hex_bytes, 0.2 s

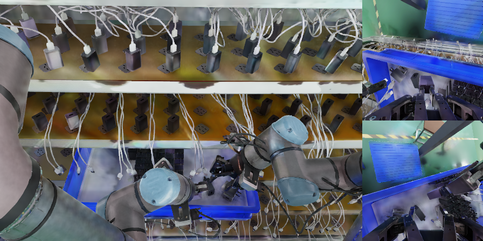R 125 734 474, -44 89 11, -85 -46 25, 51. L 38 754 457, 27 84 48, -95 32 -3, 15. Camera 661, 1 70 71, 100 -1 0

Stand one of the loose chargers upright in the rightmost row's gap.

7C27897FA8B978666E6858037F785676A89D855FF7
